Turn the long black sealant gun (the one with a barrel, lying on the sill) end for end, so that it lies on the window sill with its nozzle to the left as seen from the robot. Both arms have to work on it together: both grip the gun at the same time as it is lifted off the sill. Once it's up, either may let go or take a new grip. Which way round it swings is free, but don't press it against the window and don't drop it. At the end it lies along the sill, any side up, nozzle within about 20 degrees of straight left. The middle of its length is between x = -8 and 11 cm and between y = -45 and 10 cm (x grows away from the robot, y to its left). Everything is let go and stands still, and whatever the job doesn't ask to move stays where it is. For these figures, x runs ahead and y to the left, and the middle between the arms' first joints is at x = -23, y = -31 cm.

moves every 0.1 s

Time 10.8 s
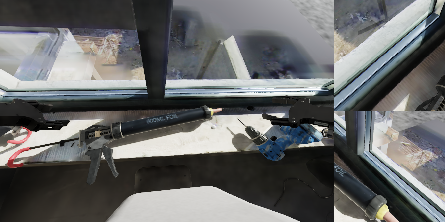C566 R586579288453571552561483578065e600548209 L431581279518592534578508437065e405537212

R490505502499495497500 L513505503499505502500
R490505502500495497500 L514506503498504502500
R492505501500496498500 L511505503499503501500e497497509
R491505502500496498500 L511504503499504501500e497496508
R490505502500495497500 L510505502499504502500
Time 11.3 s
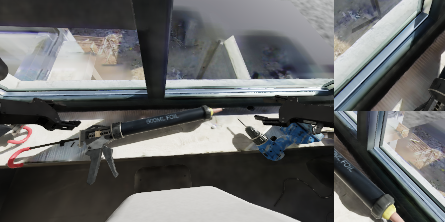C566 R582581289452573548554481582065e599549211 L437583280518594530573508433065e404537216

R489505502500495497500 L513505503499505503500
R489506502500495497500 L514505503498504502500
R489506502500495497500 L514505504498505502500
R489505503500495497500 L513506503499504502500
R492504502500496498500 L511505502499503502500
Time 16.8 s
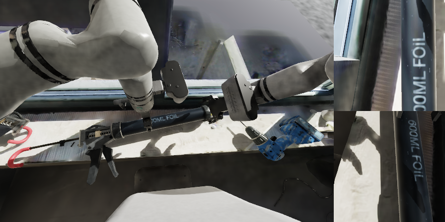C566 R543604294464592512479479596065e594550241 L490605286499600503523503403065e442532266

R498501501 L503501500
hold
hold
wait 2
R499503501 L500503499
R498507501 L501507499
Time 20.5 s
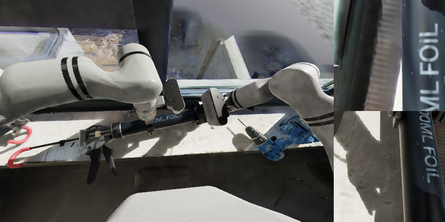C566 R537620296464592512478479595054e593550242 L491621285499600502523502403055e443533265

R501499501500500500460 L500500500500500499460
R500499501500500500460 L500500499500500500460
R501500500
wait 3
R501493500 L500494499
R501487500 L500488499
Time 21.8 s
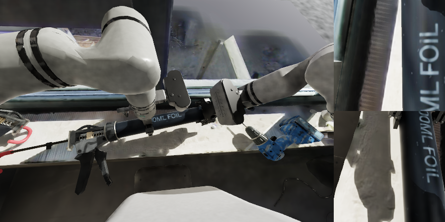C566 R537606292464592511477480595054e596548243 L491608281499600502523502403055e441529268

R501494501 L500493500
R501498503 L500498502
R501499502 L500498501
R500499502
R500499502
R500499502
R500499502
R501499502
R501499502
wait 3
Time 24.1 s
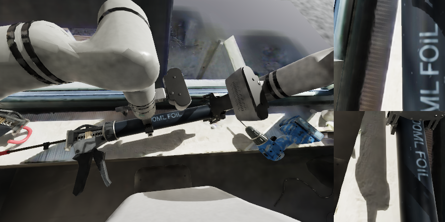C566 R541594291463592512478479595064e600544245 L491606281499600502523502403055e441528268

R527461495499498503500
R534468497498497507500
R539472497497499508500
R538472496497499508500
R538471496496499508500
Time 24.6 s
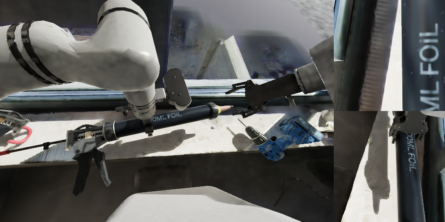C566 R556578291452587509476478595064e611536244 L491606281499600502523502403055e441528268

R538470497496499509500
R537470497497499509500
R537471497497499508500e524467493
R537470497496499508500e523462496
R539469499497500508500
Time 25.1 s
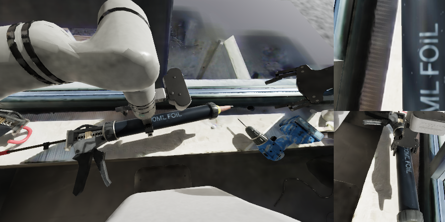C566 R575563290438579503477478595064e622522241 L491606281499600502523502403055e441528268

R523481499498499505500
R507494499
hold
R499500498
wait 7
L495496497499499497490
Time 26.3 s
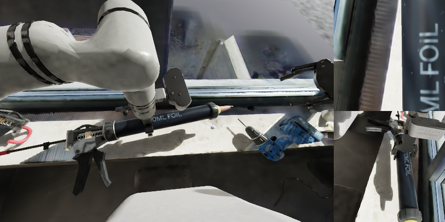C566 R580558290435576501477479595064e623517243 L491606281499600502523502403055e441528268

L491493494497498495490
L482487489496495493490
L476483487496494491490
L470479482495494488490
L467478481495493486490
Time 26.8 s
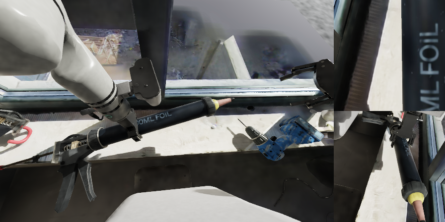C566 R580558290435576501477479595064e623517243 L481598274517598495527491404055e420527258

L467477479496492486490
L467476478497491486490
L469476478499491486490
L470477478500491486490e465492428
L472478478501491486490e475492423
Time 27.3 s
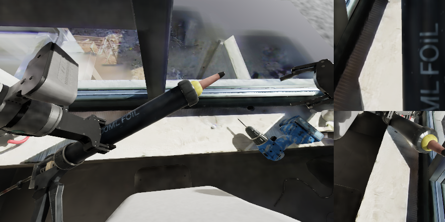C566 R580558290435576501477479595064e623517243 L466586264541591498535483408055e398524231

L474478478502489486490
L486487485500492491490
L497496493498496496490
L504498499
L505497500
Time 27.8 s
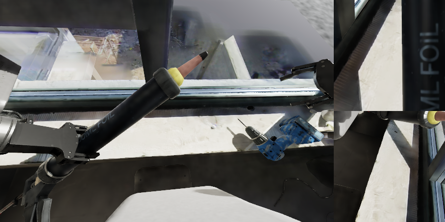C566 R580558290435576501477479595064e623517243 L459582260548587502540480411055e394521213

L505497500
L505497500
L505497500
L505497500
L503498500
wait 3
L497497497501498498490
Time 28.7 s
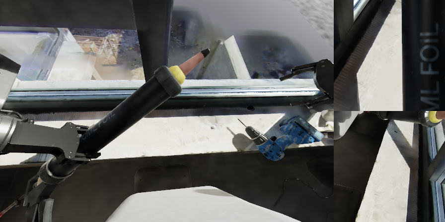C566 R580558290435576501477479595064e623517243 L460581260550586503540479411055e394521212

L492494494503496496490
L489494491503495495490
L492496492501496496490
L492497493501495496490
L490496493504494495490
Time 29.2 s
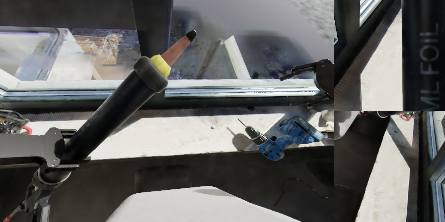C566 R580558290435576501477479595064e623517243 L455579257556582511544482412055e397520198

L489496490504492494490
L491496489503492493490
L495497493502495495490
L494499493503494495490
L492499492505492494490
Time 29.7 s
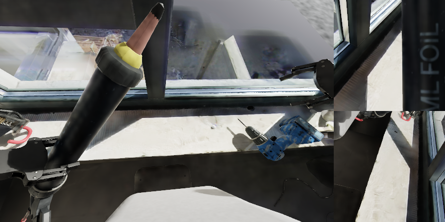C566 R580558290435576501477479595064e623517243 L450577254561576524552485416055e404520183

L490499490504489493490
L494499492503492495490
L495499492504492495490
L493500492506491494490
L492501491505489493490
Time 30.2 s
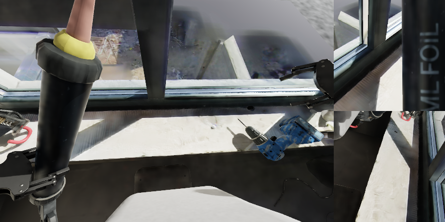C566 R580558290435576501477479595064e623517243 L444578250561568540564488424055e416521170

L497500493503493495490
L498499494504493495490
L495500493506491494490
L493501491505488493490
L494501491506488493490
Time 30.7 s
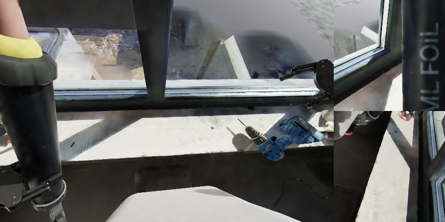C566 R580558290435576501477479595064e623517243 L439580247557560555575489434055e428523164

L494500492507488493490
L495500493506489494490
L495500493506489494490
L495499494507488493490
L495499494506488494490
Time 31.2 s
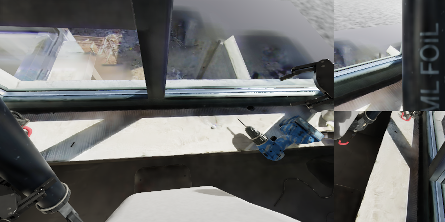C566 R580558290435576501477479595064e623517243 L434583243547550572587489451055e439526162

L496498494506488494490
L495498494507488494490
L496498494506489494490
L496498495506489494490
L495498494507488494490
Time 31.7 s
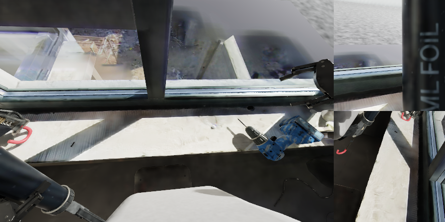C566 R580558290435576501477479595064e623517243 L428586240533541585594485471055e448529162

L496498495506489495490
L496497495506489494490
L495497495507488494490
L495497495506489495490
L496497495505490494490
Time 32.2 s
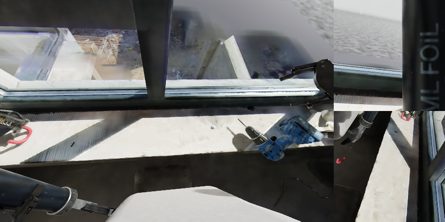C566 R580558290435576501477479595064e623517243 L423588237516534593597479491055e454532164

L495497495505489493490
L496497496505490494490
L497497496505489493490
L495497494505488491490e508498499
L496497495504490493490e505495497
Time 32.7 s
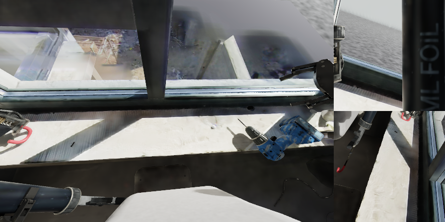C566 R580558290435576501477479595064e623517243 L419591233499529596594467511055e458534165

L495498495503491493490
L495499494503489490490
L497498496503491492490
L498498496503492492490
L496499495503491489490
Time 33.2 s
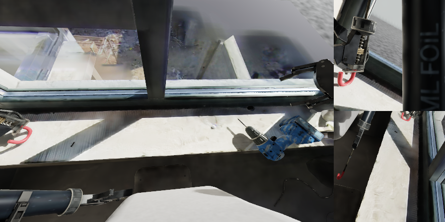C566 R580558290435576501477479595064e623517243 L415594230485530594584453528055e461533165

L498499495503492491490e502493495
L498498496503493491490e500492494
L496498494502493488490
L495498494502494491490
L497498497502495491490
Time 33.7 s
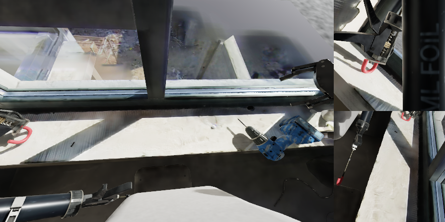C566 R580558290435576501477479595064e623517243 L411598226477534591568438540055e462530163

L496500497502494487490
L497498498501495490490
L496498498500496490490e495488492
L495499499501495487490e491486490
L496499498500497490490
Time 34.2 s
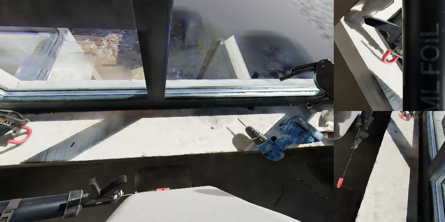C566 R580558290435576501477479595064e623517243 L408602223474542587547427549055e460526161

L495498499499497489490
L495500502499497484490
L494502500497496483490
L493502500496497483490
L496500502496498483490
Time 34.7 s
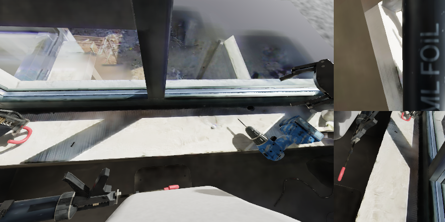C566 R580558290435576501477479595064e623517243 L403606221480555581518421558055e453519157

L497501502494498483490
L500499504492499484490
L501499504491500484490
L503499503488500486490
L504500504486500488490
